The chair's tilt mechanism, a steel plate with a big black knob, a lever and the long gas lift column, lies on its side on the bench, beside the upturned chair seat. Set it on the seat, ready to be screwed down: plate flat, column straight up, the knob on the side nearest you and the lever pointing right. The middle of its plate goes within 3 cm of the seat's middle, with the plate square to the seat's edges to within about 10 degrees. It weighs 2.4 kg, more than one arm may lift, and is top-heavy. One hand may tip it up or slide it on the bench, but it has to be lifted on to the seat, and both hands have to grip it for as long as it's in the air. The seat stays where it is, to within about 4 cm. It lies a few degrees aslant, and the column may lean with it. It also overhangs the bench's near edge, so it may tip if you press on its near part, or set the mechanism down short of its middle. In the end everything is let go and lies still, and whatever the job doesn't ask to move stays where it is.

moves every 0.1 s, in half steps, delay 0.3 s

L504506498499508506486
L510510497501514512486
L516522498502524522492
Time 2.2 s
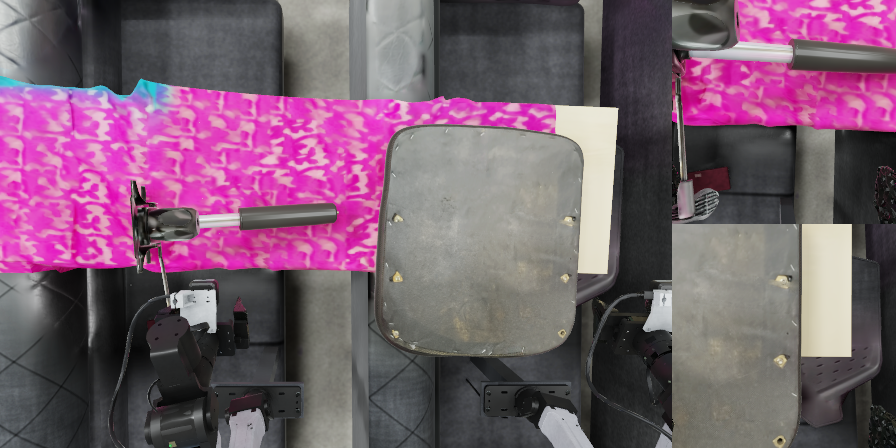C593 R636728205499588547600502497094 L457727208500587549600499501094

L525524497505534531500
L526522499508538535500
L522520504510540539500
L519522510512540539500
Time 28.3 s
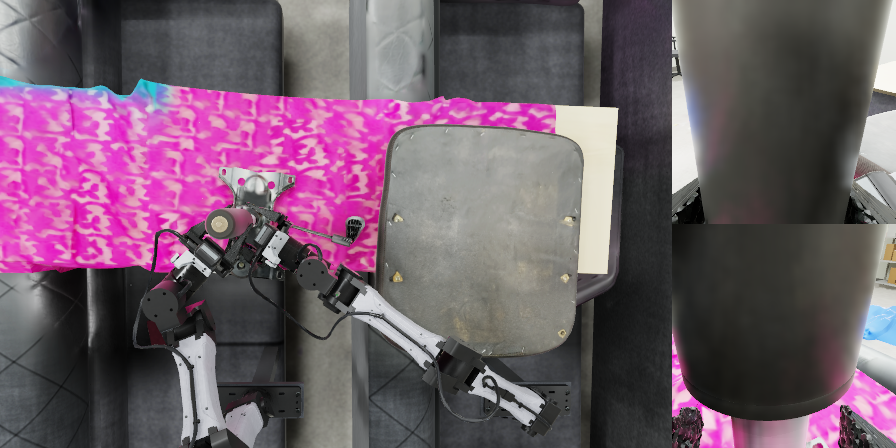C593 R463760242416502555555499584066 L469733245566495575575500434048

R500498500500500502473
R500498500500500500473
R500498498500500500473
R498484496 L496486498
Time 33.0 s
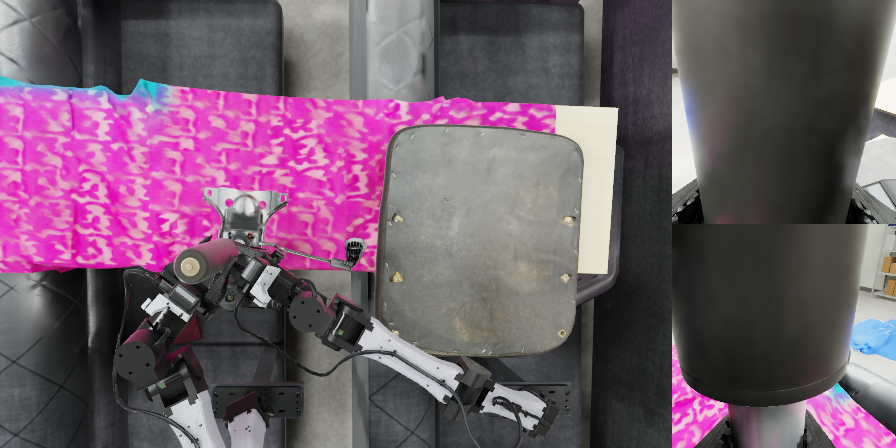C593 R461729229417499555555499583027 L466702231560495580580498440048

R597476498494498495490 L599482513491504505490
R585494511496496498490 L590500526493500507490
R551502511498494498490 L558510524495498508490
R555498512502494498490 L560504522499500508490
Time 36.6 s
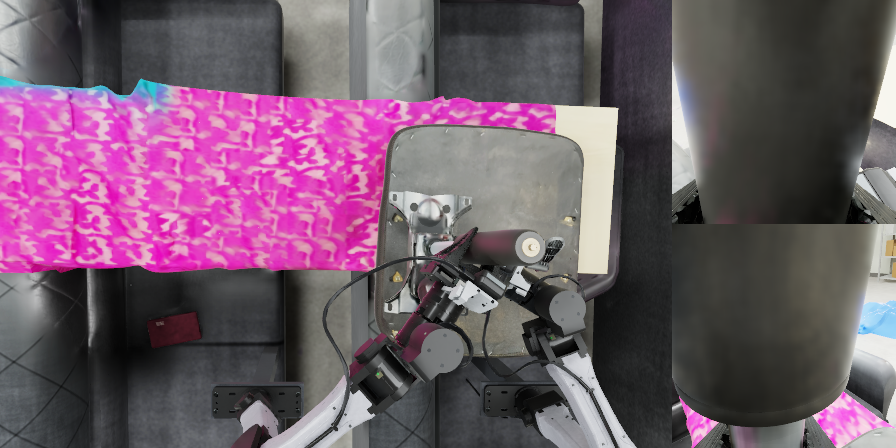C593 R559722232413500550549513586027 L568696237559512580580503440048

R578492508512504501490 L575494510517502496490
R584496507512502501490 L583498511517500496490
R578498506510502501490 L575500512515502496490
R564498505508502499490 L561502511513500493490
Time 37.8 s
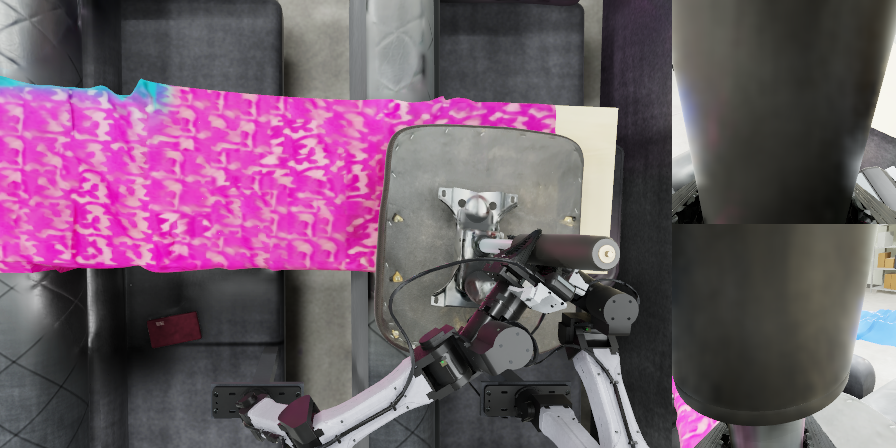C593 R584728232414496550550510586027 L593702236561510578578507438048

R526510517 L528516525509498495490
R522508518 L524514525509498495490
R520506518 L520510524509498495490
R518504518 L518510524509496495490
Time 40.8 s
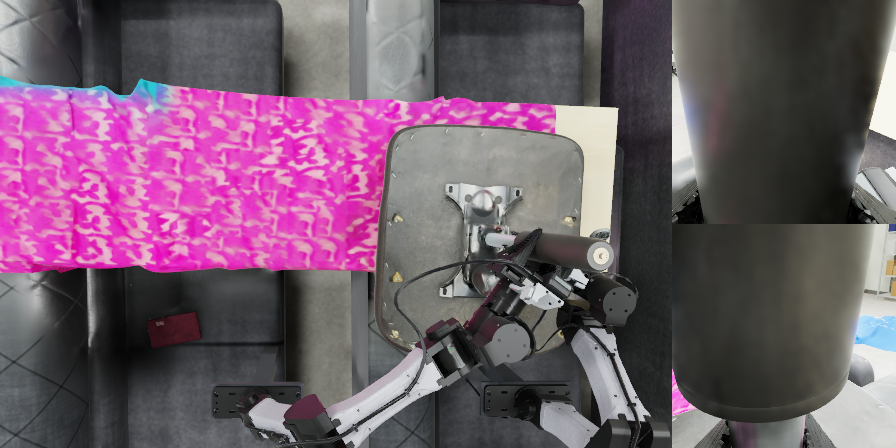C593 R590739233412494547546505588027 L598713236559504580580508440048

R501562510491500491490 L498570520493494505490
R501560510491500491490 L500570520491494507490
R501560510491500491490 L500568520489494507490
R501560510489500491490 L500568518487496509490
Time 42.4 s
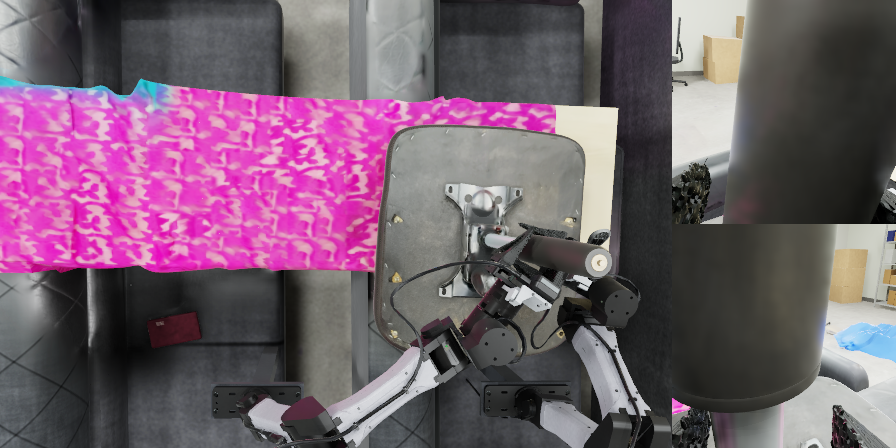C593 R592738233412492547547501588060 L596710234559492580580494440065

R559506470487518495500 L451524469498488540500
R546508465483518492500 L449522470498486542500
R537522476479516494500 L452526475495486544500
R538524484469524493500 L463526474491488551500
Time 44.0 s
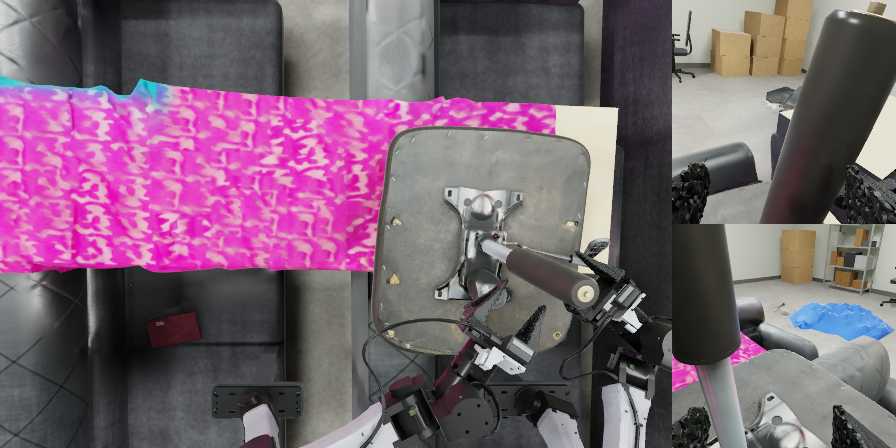C593 R612729222424501565565499576060 L580695216557497582582492443066

R498514498490498503500 L500542498495502524500
R498506498492498503500 L498528498496500516500
L498520498495500510500
L498512500495500506500
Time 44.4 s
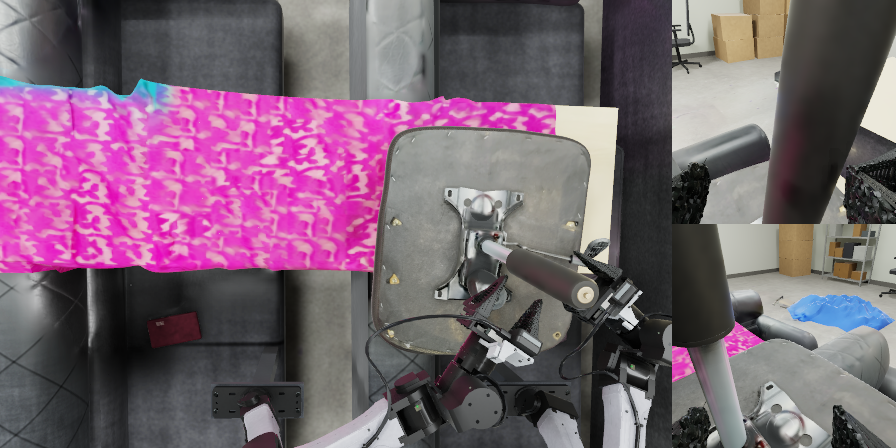C593 R612732222425504566566501575060 L582703217557506582582504443066

L500506500
hold
hold
hold
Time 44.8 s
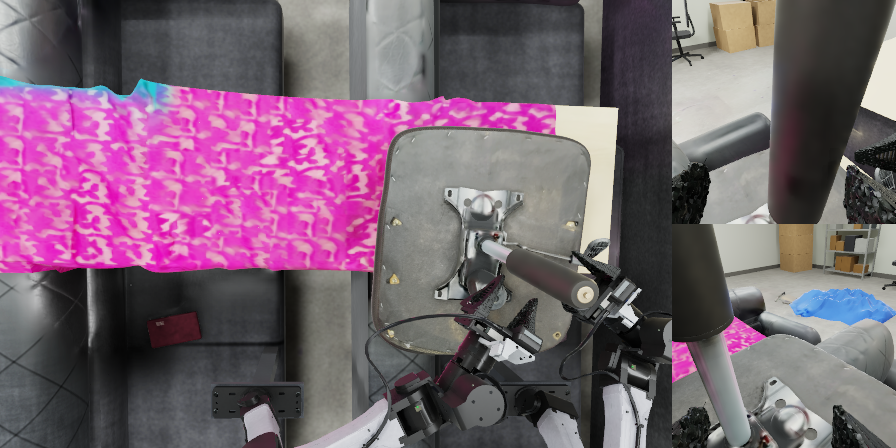C593 R612733222425506566566504575060 L582706217556511582582509443066

hold
hold
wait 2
R489508493506494503500 L504512498509500495500
R479516486512486505500 L506524497517502492500
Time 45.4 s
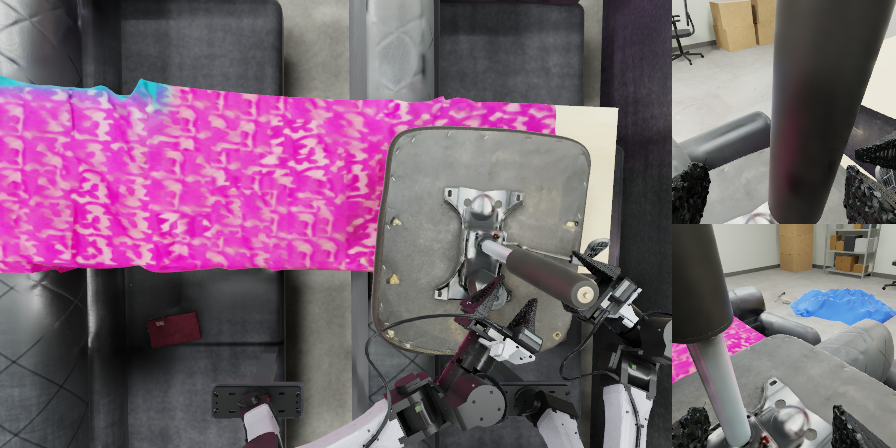C593 R612733222425506566566504575060 L582706217556511582582509443066

R470526479515480510500 L511538495525502491500
R465536474513474511500 L511538493531504489500
R450534475517470512500 L513510495532504483500
R434524473525466511500 L514496498532504481500
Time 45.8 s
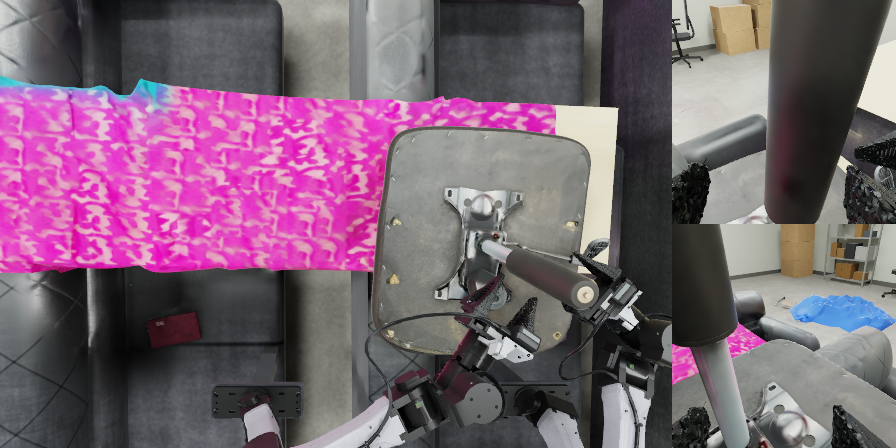C593 R612733221424503565565501576060 L583710217557509582581509443066

R421508486523474507500 L521482514524502484500
R420492496520484504500 L524480525517502488500
R429484505514492501500 L525478531513502493500
R454492515506502503500 L519470528511502493500
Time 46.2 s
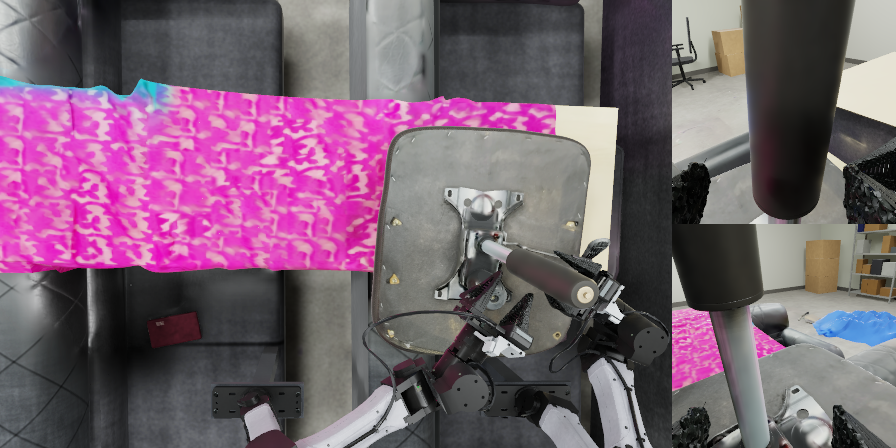C593 R606740221416495555555502584060 L585716217558498582581512443066

R471496525504508502500 L509468529509500493500
R475498528500510504500 L505474529509500495500
R475500526498508504500 L505482527506500497500
R479504524498508504500 L505488525506502499500
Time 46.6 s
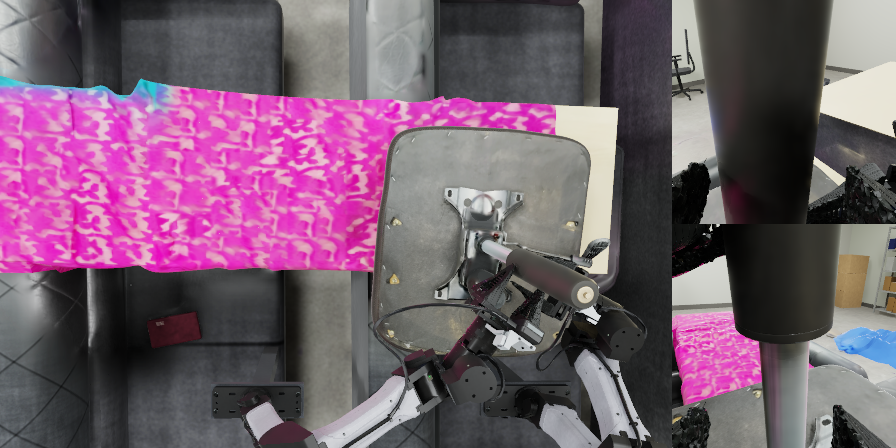C593 R595738220412491546546496589060 L590716220558494581581512442066

R483506524498508502500 L504490523
R484508522496508502500 L504490523
R484510522494506501500 L504492521
R482512522494506501500 L506494521
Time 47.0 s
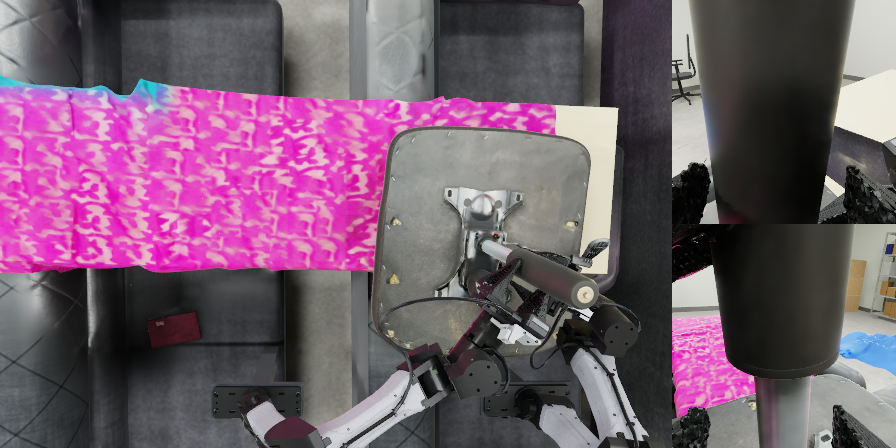C593 R591737222412490547547495588060 L592714223558492581581511443066

R486512519494506501500 L502498518
R490514515496506502500 L498502516
R495516513494506501500 L497504514
R497516512496506502500 L497504512
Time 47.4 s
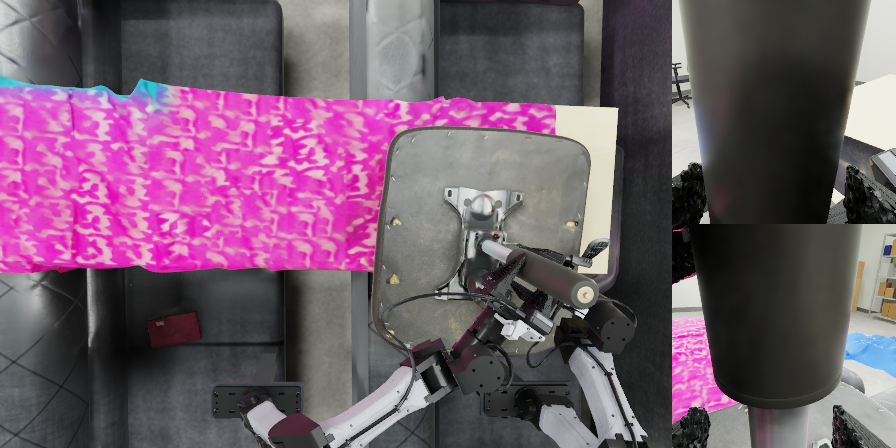C593 R589736224412490547548494588060 L593712225558490581581510442066

R495516512496504502500 L497504512
R495516510496504502500 L495502512
R495514508 L495502510
R498508504 L498502504
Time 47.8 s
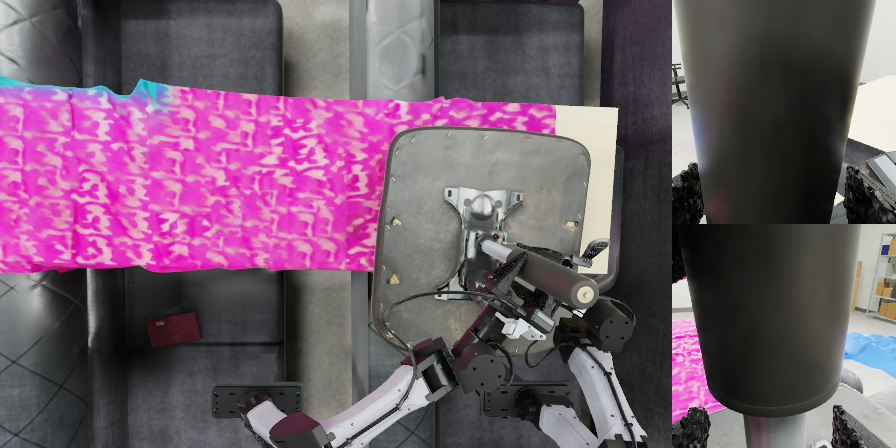C593 R589736224413490548549495587060 L594712225559490580581510442066

R500506502
R500506500
R500506498
R500504498
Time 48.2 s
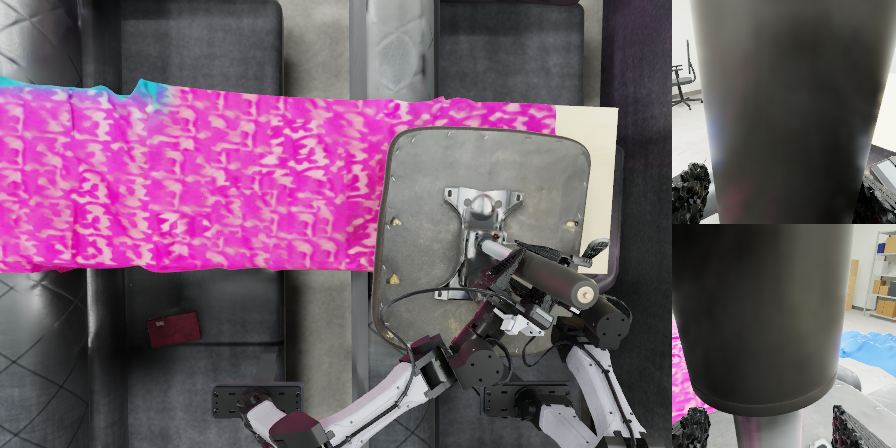C593 R588737225414490549550496586060 L593712227559490581581512443066

R498504498
R500504498
R500504498
R500504498
R500504498
R500504496
R500502498
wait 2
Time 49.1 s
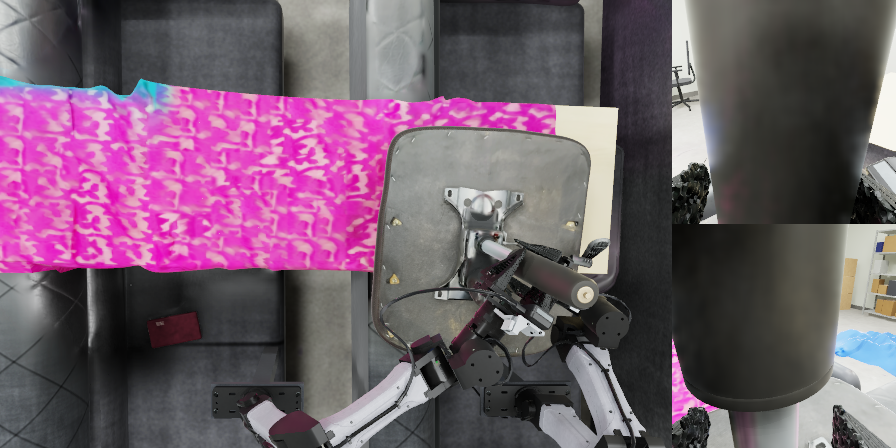C593 R588738226414490550550496586060 L593712226559490580581512442066

hold
R500498498500500500460 L500502500500500500460
R500498498500500500460 L500502500500500500460
R500498498500500500460 L498500502500498500460
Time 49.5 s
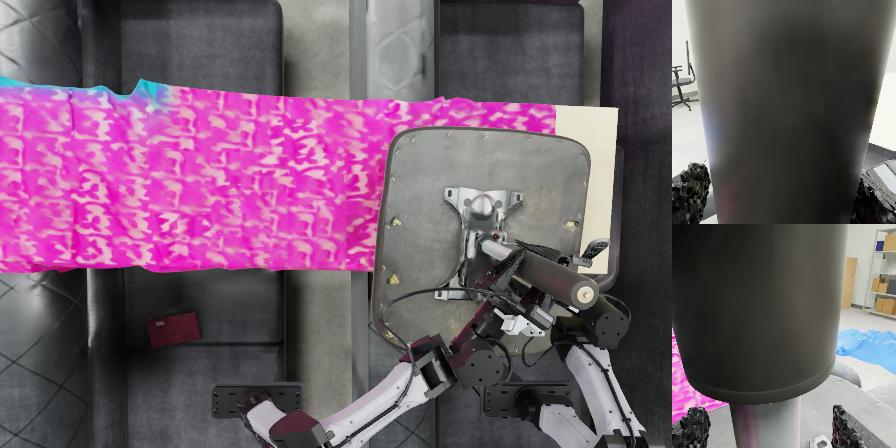C593 R588738226414490550550497586060 L593712226559490580581512442066

R500498500500500500473 L496500504500496500460
R500498500500500500473 L496500502500496500460
R500498500500500500473 L496500504
R503490508494500501490 L500494516496496502490
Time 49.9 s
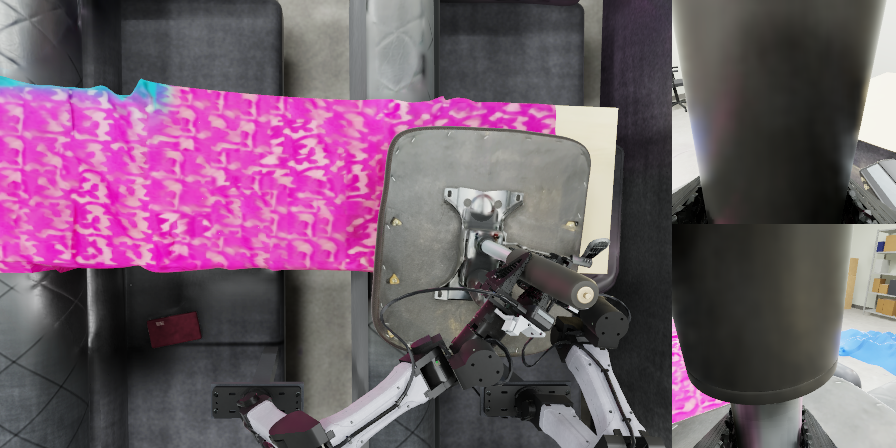C593 R588738225414490550550496586027 L594712226560490579580513441049

R506484519490498503490 L505486531490496503490
R511472529485498504490 L511474543485496504490
R512460536481496508490 L514464554483496506490
R510448535483494508490 L512450554485496504490
R508434535485494508490 L509438547490496503490
R505424531493492509490 L502428538
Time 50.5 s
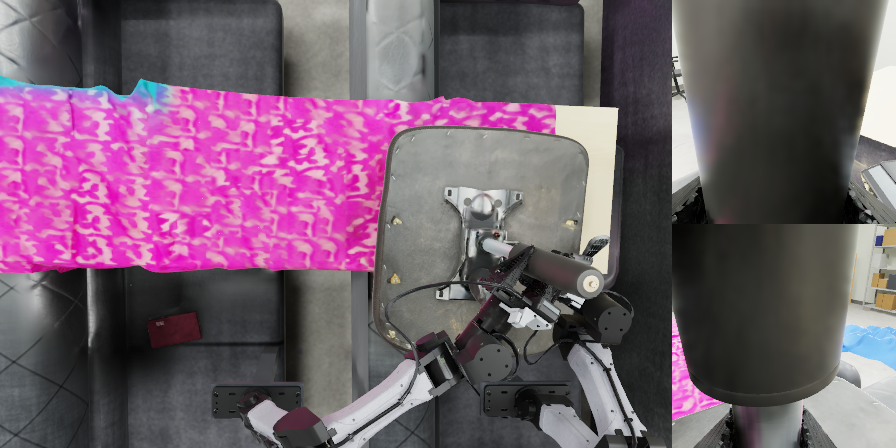C593 R590738228414492551551500586027 L595713230559496581581511442049

R501414528501490508490 L497416530504498496490
R498416518505492507490 L492418517511498495490
R497418510507492507490 L489418507513500493490
R496420502509494507490 L488420497513500491490
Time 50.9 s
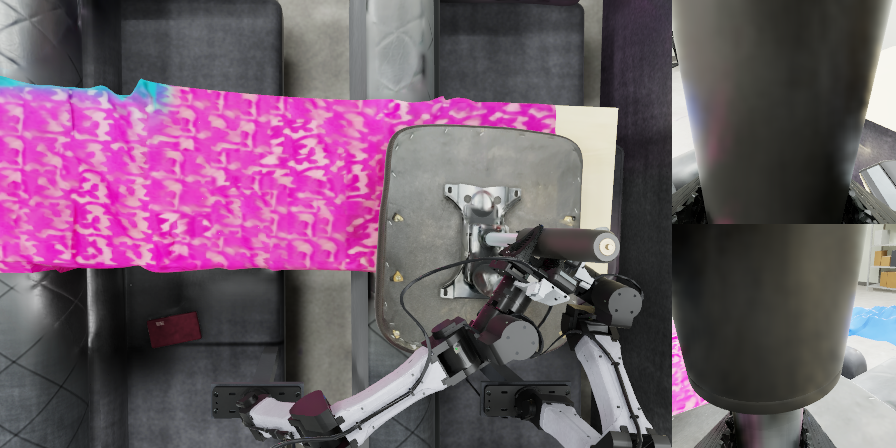C593 R592738234414497551551509586027 L599713238556508582582509443049

R496420500511496507490 L488420495513500489490
R496420500511496507490 L486420497513500489490
R496420500511496507490 L487420495515500490490
R496422500511496507490 L487420495515500490490
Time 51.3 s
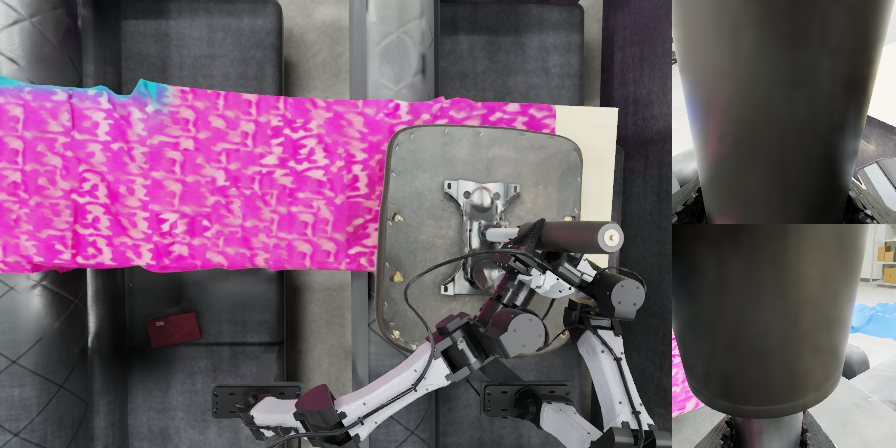C593 R592738235414497550550511586027 L599713240556510583582509444049

R496426500511496507490 L488426495513502489490
R498432498509498507490 L490432495513502489490
R502440498509498507490 L490440495511502487490
R504452498510502505490 L492452495509502489490
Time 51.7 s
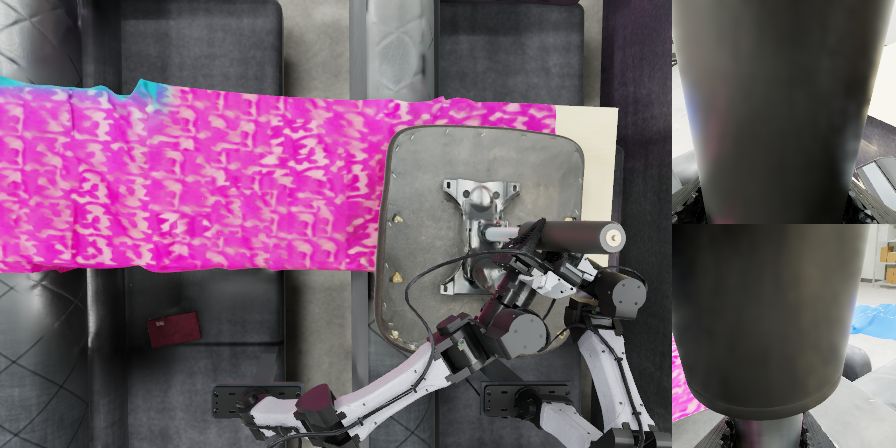C593 R591736236413497549548511587027 L599711240555510583582510444049

R502462496508502505490 L492460495505502488490
R502466496508502503490 L492466495505502488490
R502468498508502503490 L492468495503502488490
R504472498510504501490 L492472495503502490490
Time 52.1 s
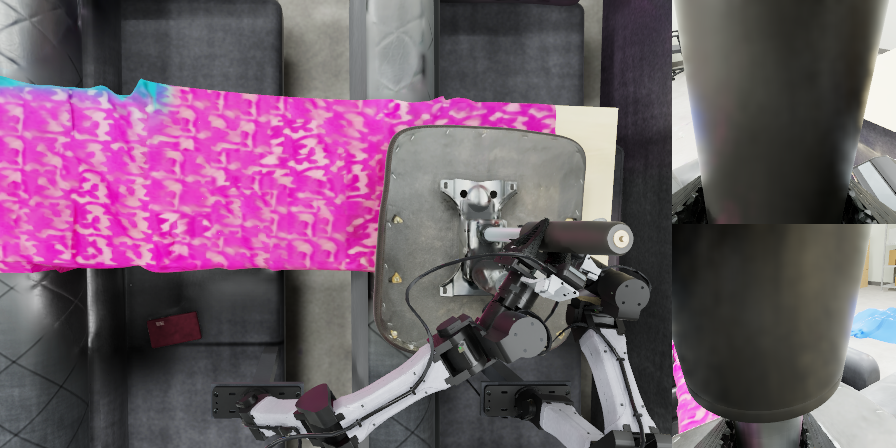C593 R590732236412496546546512588027 L599708240555507583582512445049

R504476498508504501490 L492476495501500490490
R504482498508504499490 L492482497499500492490
R504486500508504499490 L492486497497500492490
R506490503510504497490 L492490497497500494490
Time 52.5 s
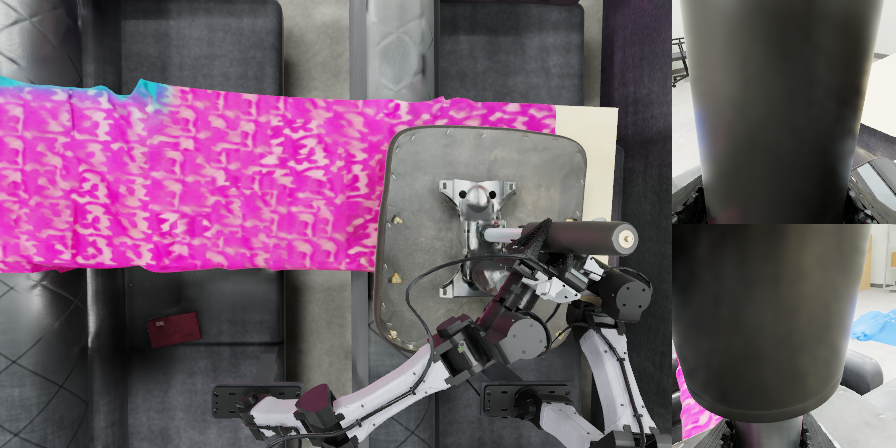C593 R590731235411494546545513589027 L599706240556504583582513444049

R506492503510506497490 L492492497497500494490
R506492503510506497490 L492492497495500493490
R506492503510506497490 L492492497495500493490
R508502505513506493490 L490502497497500490490
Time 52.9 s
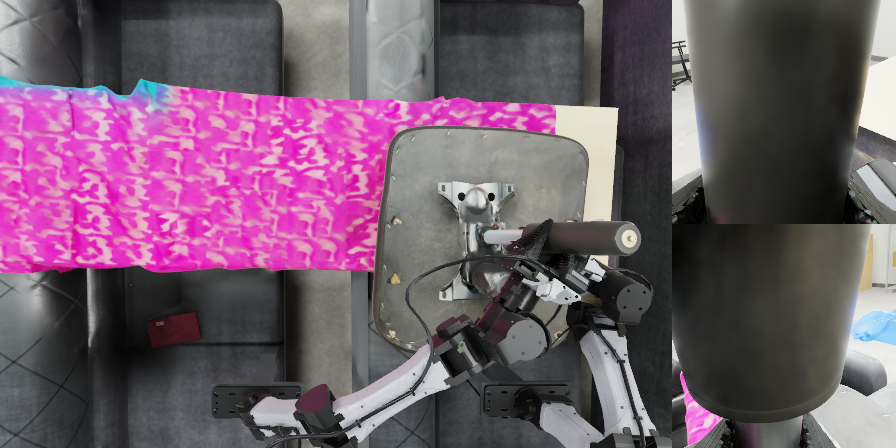C593 R590730235411494545544514589027 L599705240556503583582513444049

R510514505513506489490 L488512497499500486490
R512526505515506488490 L488524497500500484490
R515538508514506485490 L492534499498500484490
R517546508511506487490 L496546502493500487490
R517556508507506489490 L500556504491500491490
R515564508503506492490 L501564506486500497490
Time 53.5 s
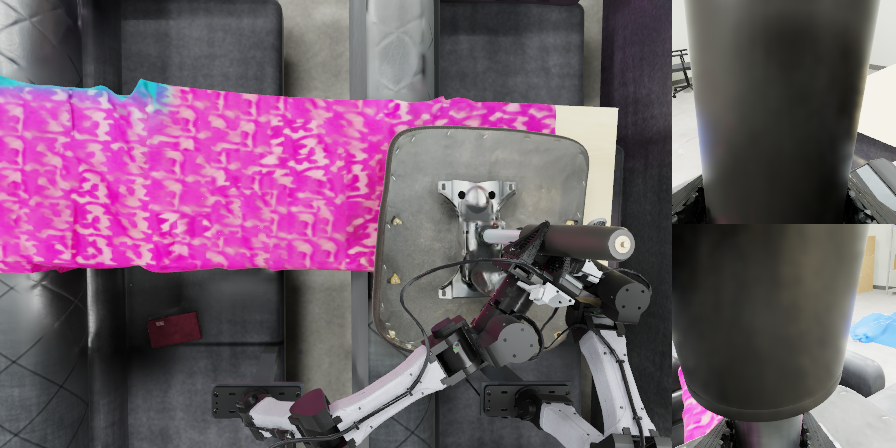C593 R589730235411494545544510589027 L597705239556498583582513445049

R515572506501506494490 L505574509482500500490
R515572506500506496490 L505574509482500502490
R515574508500506496490 L505576511479500504490
R513572507500506496490 L505574511481498506490
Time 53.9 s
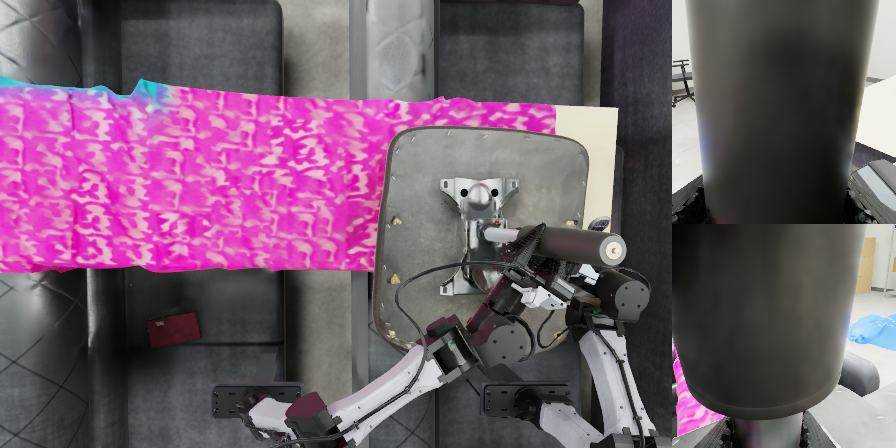C593 R589731235411495544544507589027 L596706238556493583583511445049

R513570507500506496490 L505574511479498508490
R513568507500506496490 L505572511481498508490
R513572507500506496490 L505576511479498508490
R513578507498506496490 L507582511479498510490
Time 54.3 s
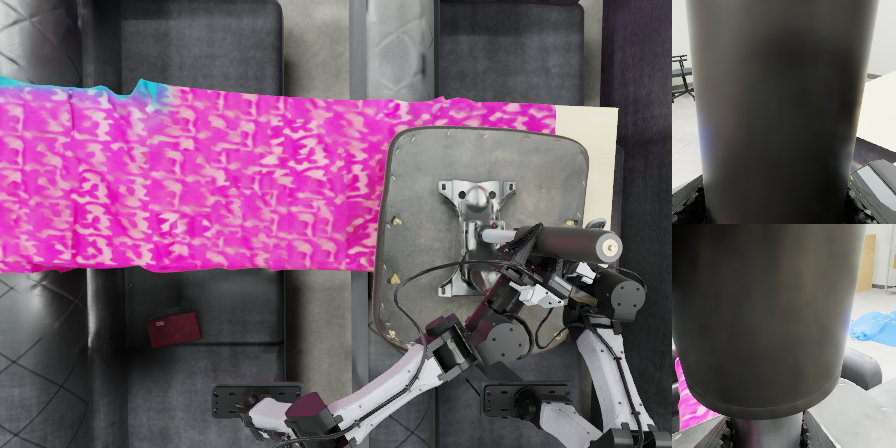C593 R589734234411495545544508589027 L597709238556495583582511444049

R513580507498506496490 L507586511479498510490
R513580507499506494490 L507584511479498510490
R513578507499506494490 L507582511479498510490
R513574507499506494490 L505578511479498508490
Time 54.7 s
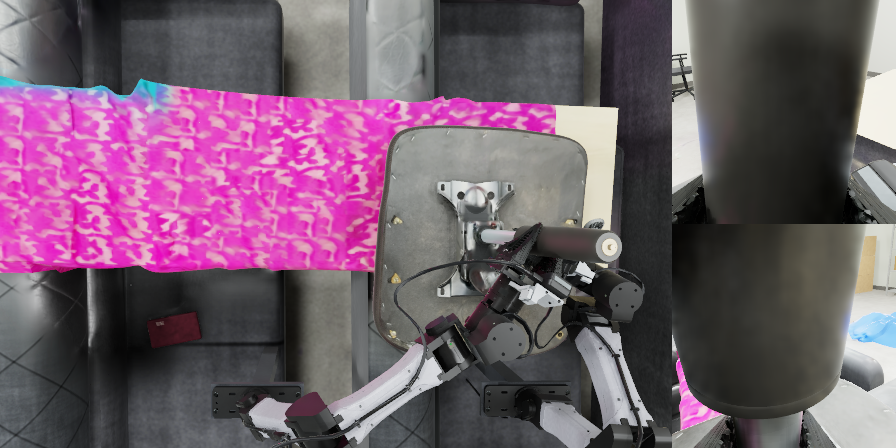C593 R589735234410494544544509590027 L597710238556496583582511444049

R513572509499508494490 L505576511479498508490
R513572509499508494490 L507576511479498508490
R515572510499508494490 L505574511479498508490
R515572510499508494490 L505576511479498508490
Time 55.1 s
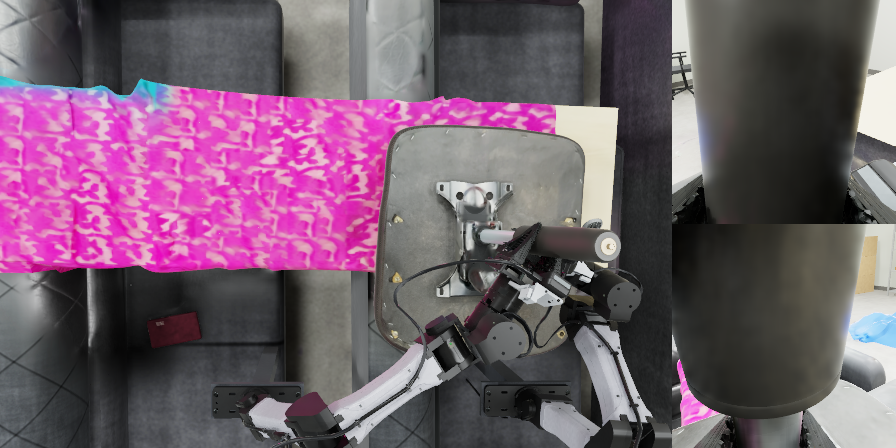C593 R589736234410494544543509590027 L597710238556497583582512444049

R513572507499508494490 L507576511479498508490
R515572508499508494490 L505574511479498508490
R523572510499508490490 L513576513479498506490
R533572514499508488490 L519576514480498502490
R537578514499508488490 L522580516480498502490
R540584516499508486490 L526586519480498500490
R537590516499508488490 L522590518482498502490
R532594518499508490490 L520596518483498504490
R528592517499508490490 L516596518483496504490
R525596515497508492490 L514598518483496506490
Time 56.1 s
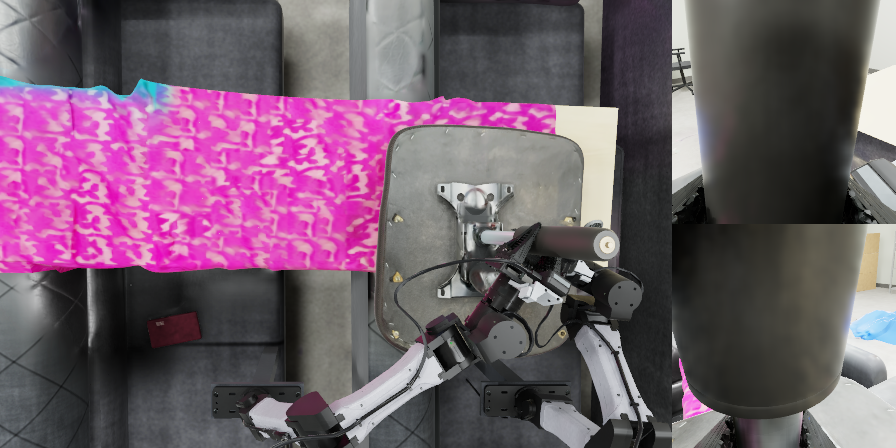C593 R590737234410495543543509590027 L597712238557497582582510444049

R521598512497508494490 L512602517483496506490
R519602512494508495490 L510606517481496508490
R517606512492510497490 L510610515481496510490
R515612510490510497490 L513616513481496512490
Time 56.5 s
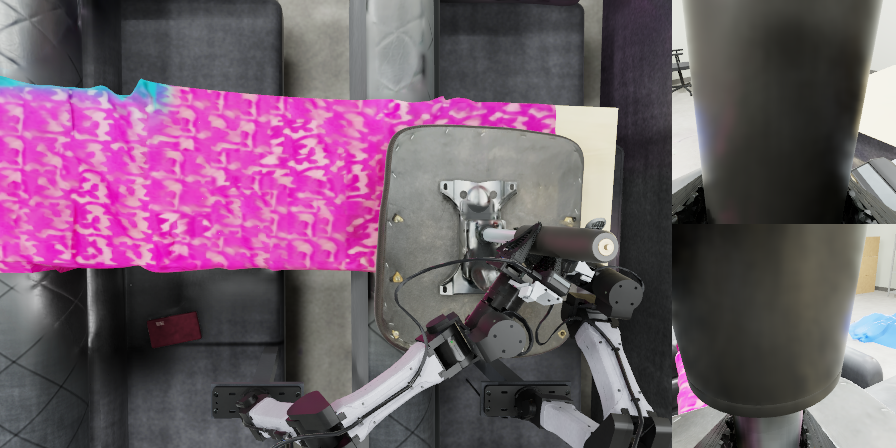C593 R591738234410495543543506590027 L598713238557497582582510444049

R515612508490510495490 L513616513480498514490
R515610508488510495490 L513616511480498514490
R515610508487512495490 L515616512480498516490
R515610508487512493490 L515616512480498516490
